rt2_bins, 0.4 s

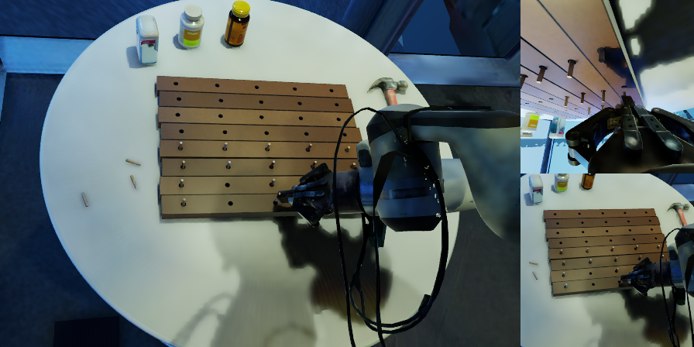R 503 -55 58, 25 67 -70, -94 34 0, 4. Camera 105 192 850, 48 -22 -85, -6 -98 21

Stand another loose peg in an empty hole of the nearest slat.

0 129 128 121 128 128 128 255
